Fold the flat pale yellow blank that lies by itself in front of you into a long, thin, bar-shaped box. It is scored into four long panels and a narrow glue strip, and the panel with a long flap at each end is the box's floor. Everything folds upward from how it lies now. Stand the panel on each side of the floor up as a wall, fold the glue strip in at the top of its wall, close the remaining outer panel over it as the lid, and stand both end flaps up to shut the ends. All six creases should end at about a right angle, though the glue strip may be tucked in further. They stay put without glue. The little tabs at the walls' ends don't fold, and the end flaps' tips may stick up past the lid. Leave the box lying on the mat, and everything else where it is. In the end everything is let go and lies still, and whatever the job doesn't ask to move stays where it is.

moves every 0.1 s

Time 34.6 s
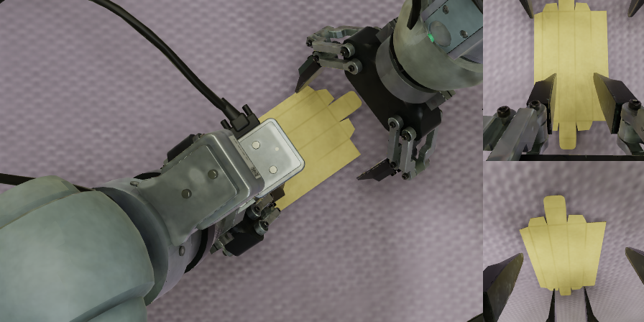C585 R521667271465590476557500418091e567573205 L510665264537589527558500419033e408561203

L498501501
hold
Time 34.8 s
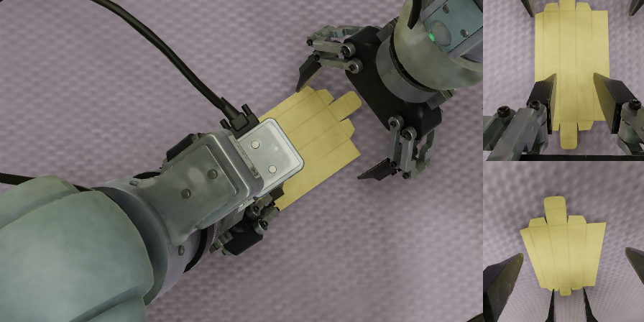C585 R522667271465590476557500418091e567573205 L510665264537589527558501419033e408561203

hold
hold
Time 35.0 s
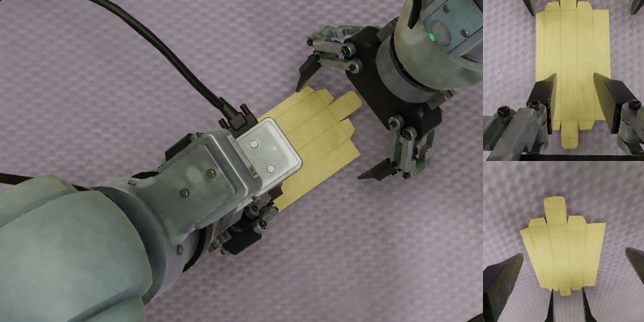C585 R522667271465590476557500418091e567573205 L510665264537589527558501419033e408561203

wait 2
R499504503 L499505501
R497507504 L497509502
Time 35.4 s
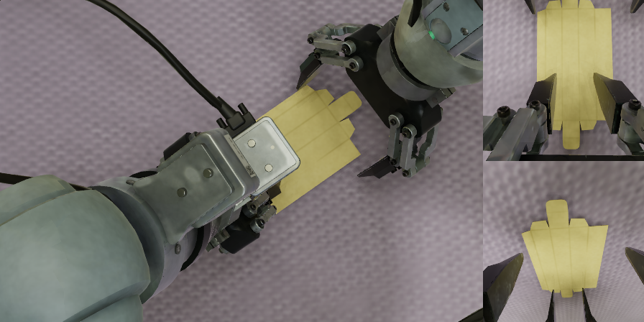C585 R522668272465591476557500418091e566573206 L509666265537589528558501419033e408561203

R496508504 L497510501
R495507502500498500500e511493513 L500507501e500495511
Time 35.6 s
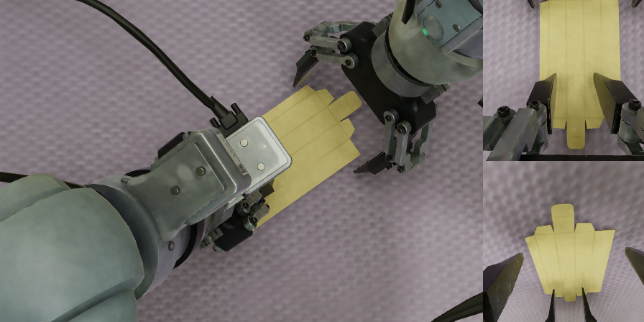C585 R520670273464590476557501418091e567572208 L508668265537589527559501419033e409561204

R498506501e516493513 L502506500e500495513
R505508500 L500506501
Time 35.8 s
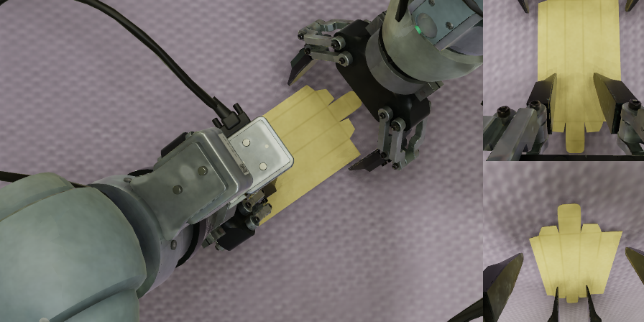C585 R520671273465591476558501418091e570570210 L508669265537589528559501419033e409560206

R502507499 L500506500
R499505499 L502504499
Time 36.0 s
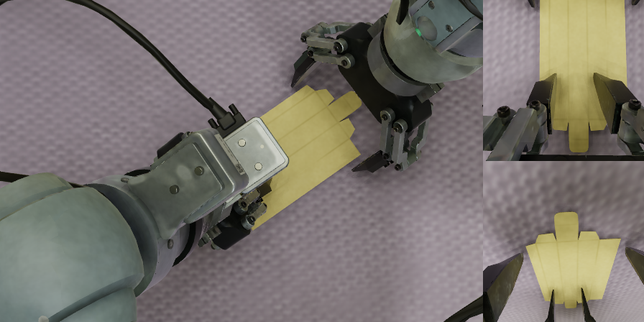C585 R521672273466591476558500419091e570570211 L508671265536589528559501419033e409560207

R499503499e512494507 L504503499
R498502499e515493509 L503503499e501496510
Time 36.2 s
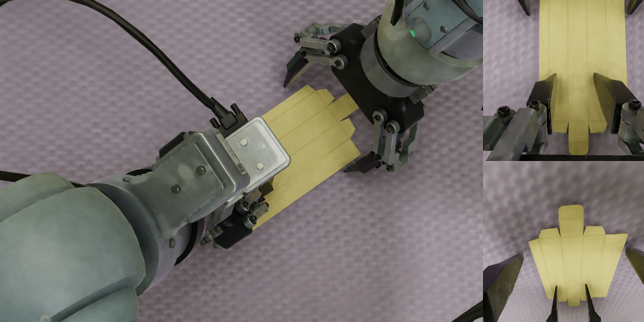C585 R520673273464590476558501418091e572569212 L508671266537589528559501419033e409560207

R505503500 L502503499e500495510
R501501499 L500503498
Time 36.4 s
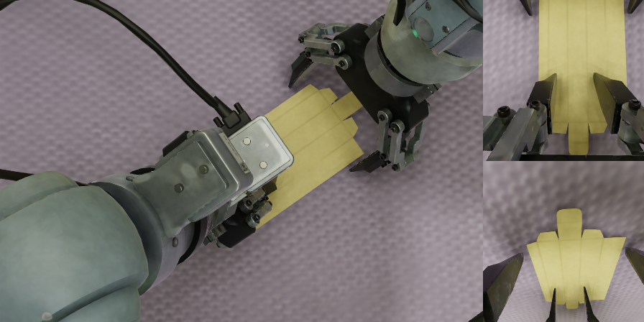C585 R520673273465591475558500419091e573568213 L509671266537589528559501419033e409559209

L499502498
L499502498
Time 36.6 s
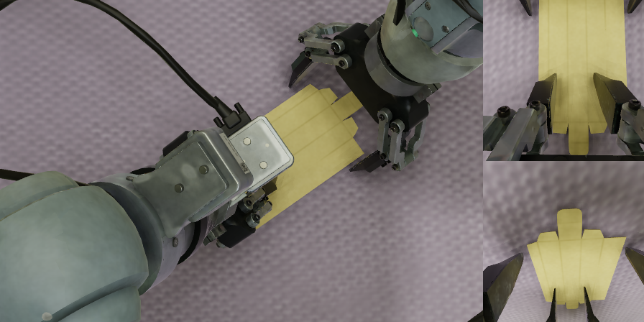C585 R520673273465591476558500419091e573568213 L509671266537589528558501419033e409559209

L499502498
L499502498
L499502498
L499502498
R501500499 L499502498
R502499499 L499502498
R502498500500501500483 L499502498
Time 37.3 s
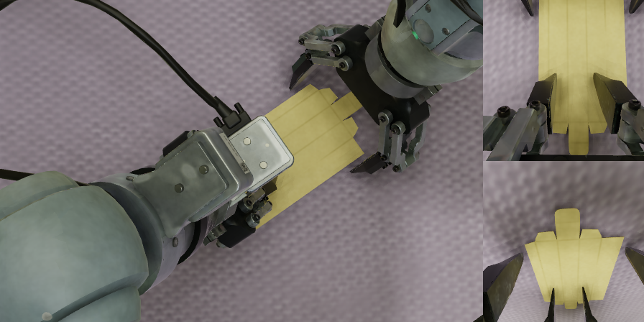C585 R521673273466591475558500419089e574568213 L509671266537589528558501419033e409559210

R501498501500501500483e512494507 L499502498e499495508
R500497501500500500488e514492509 L499502498e499494510
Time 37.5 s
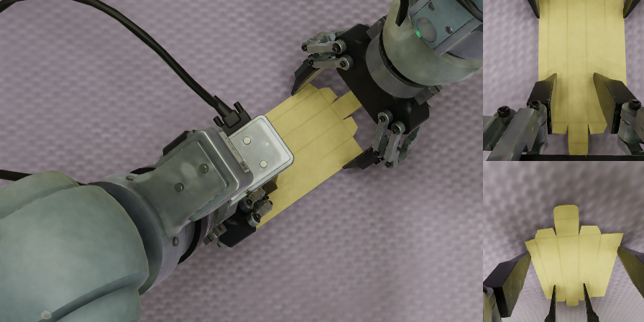C585 R520672273465590476557500418078e576567214 L509671266537588528559501419033e409558211

R503497501 L499502497
R502496501499499499500 L499502497
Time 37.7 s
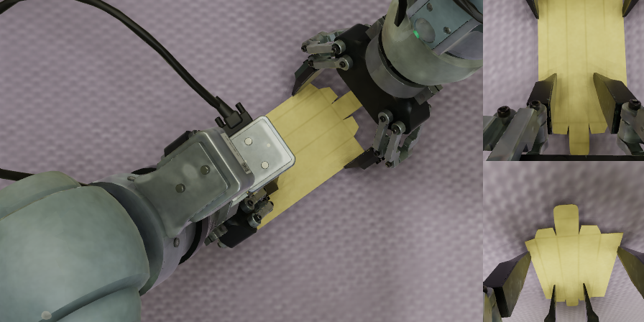C585 R520672273465591475558500418078e577566215 L509671266538588528558501419033e409558212

R502494501498500498500 L498502498
R501496502499500499514e507493510 L498503498
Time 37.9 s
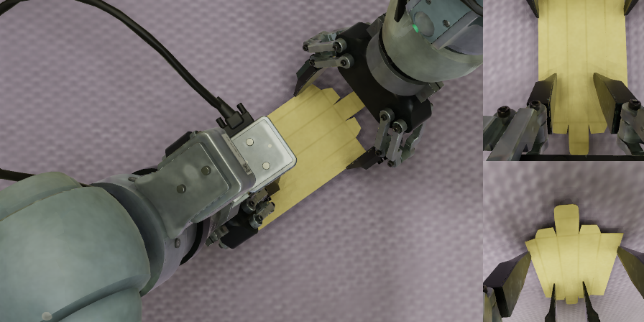C585 R520671273466590474557498418079e578566215 L509671266538588528558501419033e409557212

R500497502500500500510e510492509 L497503498e499494510
R502501502502499500505 L498502498e499492512
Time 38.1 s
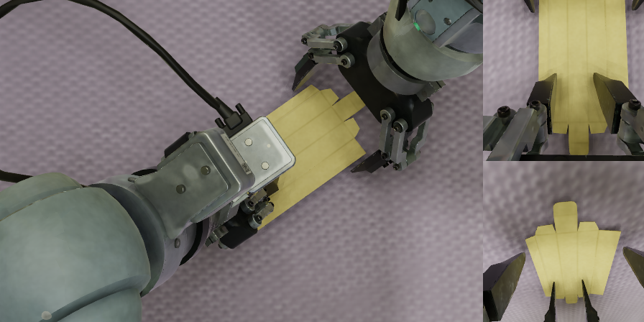C585 R521671273466591474558498418087e580565217 L509671266537588528559501419033e409557213

R499503501 L498502499
R499504500 L498502499
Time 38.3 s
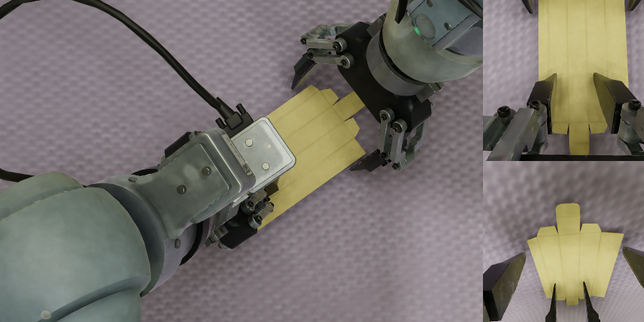C585 R521671273466591475558499418087e580565217 L509671266537588528558501419033e409556214

R500505500 L498502499
R500502501500500501487 L498502499
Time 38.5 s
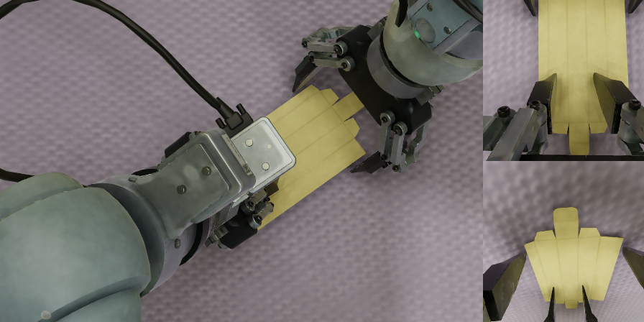C585 R521672273466591475558500419085e580565217 L509671266537588528558501419033e409556214

R499498502501500501487e506496504 L498502499e499494509
R500498501500500500490e506496504 L498502499e499494509
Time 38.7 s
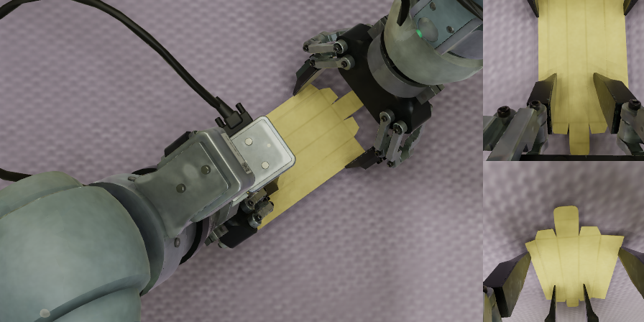C585 R521672273465590476558500418078e581564217 L509671266537588528558501419033e409555215

L498502498
L498502498
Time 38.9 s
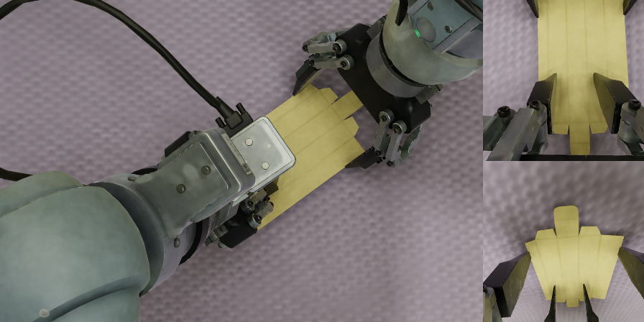C585 R521672273465591475558500419078e581564218 L509671266537588528558501419033e409555216

L498502498
R501500501500500500506 L498502498
L498502498
L498502498
L498502498
R501499501 L498502498
R500499501 L498502498
R500498501 L498502498
R500497501 L498502498
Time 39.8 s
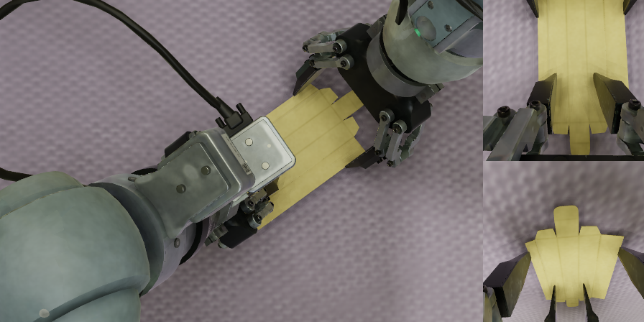C585 R521672273466591475558500419078e581564218 L509671266538588528558501419033e409555216

R500497501501500500514 L498502498e500493510
R500498501501500500510 L498502498e500493511
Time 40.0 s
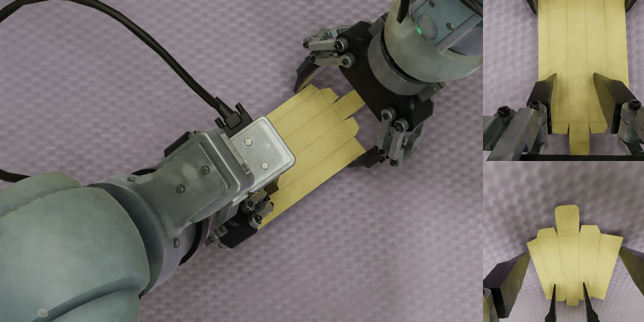C585 R521671273466591476558500419084e581563218 L509671266538588528558501419033e409554217

R499500499500500500506 L498502498
R497501498 L498502498
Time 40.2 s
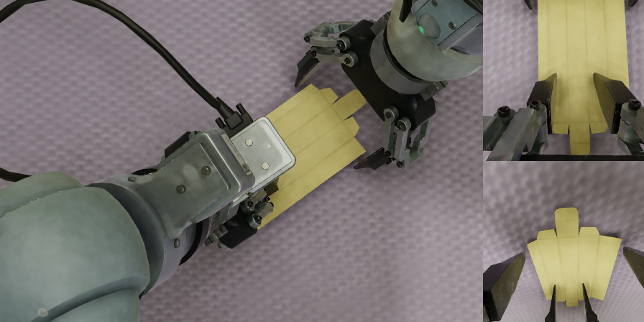C585 R521671273466591476558500419087e582563218 L509671266538588528558501419033e409554218

R497503498 L498502498
R498505499 L498502498
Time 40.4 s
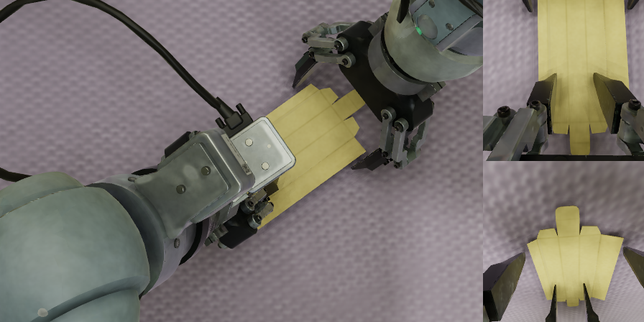C585 R521672273466591476558500419087e581564218 L509671266538588528558501419033e409554218

R499503499500500500486 L498502498
R500500500500500500486 L498502498e501493510
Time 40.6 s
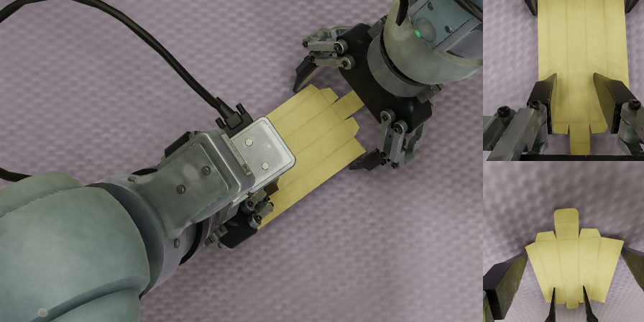C585 R521672273466591476558500419081e581564218 L509671266538588528558501419033e409553218

R499499500500500500490 L498502498e501493510
L498502498
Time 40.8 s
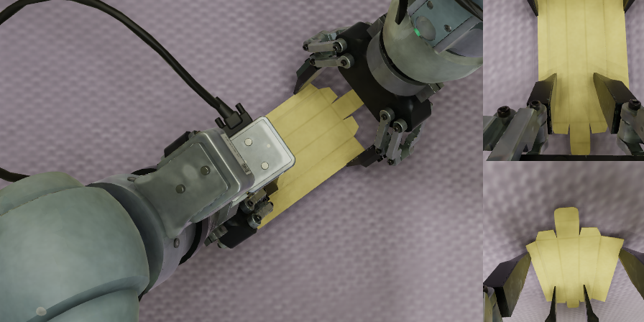C585 R521672273466591476558500419078e581564218 L509671266537588528558501419033e410552220

L499502498
L499502498
R500500500500500500506 L498502498
L498502498
L499502498
L499502498
L498502498
R500499500501500501500 L498502498
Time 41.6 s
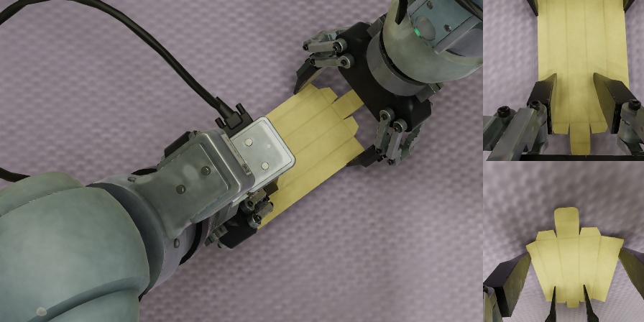C585 R521672273466591476558500419077e581564218 L509671266537588528558501419033e410552220

L499502498
R500498500501500502500 L499502498
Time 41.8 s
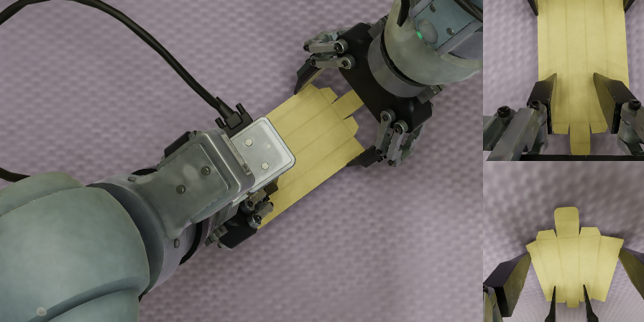C585 R521672273465591476558501419077e582564217 L509671266537588528558501419033e410552220

R500499500501500501514 L498502498
R500499500501500501511 L498502498e501494508
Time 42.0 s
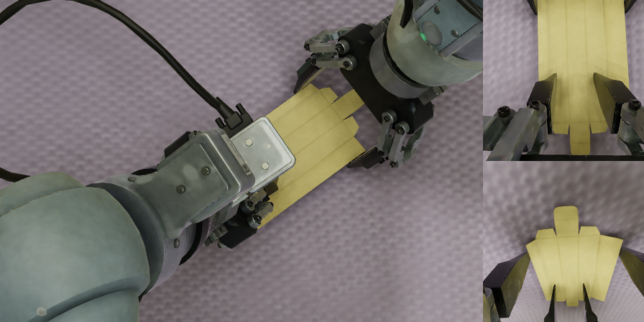C585 R521672273465591477558502419083e582564217 L509671266537588528558501419033e410552220

R499499500500500500506 L499502498e501494509
R499499500498500499500 L498502498
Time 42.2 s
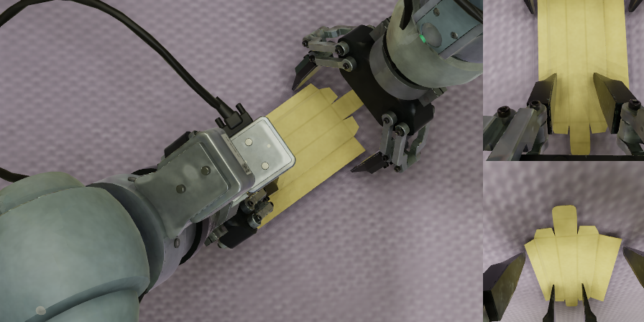C585 R521672273465591476558501419087e582564217 L509671266537588528558501419033e410551222

R499501501 L498502498
R499503502 L499502498
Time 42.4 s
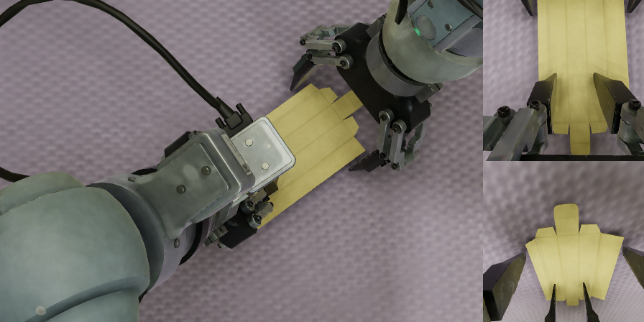C585 R520672273465590475558500419087e581564218 L509671266537588528558501419033e410551222

R501502501501500500487 L498502498
R501500501501500500487 L498502498
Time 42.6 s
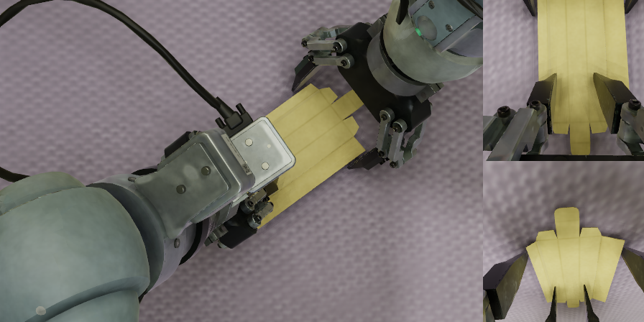C585 R521672273465590475558500419080e581564218 L509671266537588528558501419033e410551222

R500499500500500500490 L498502498
L499502498e501496506
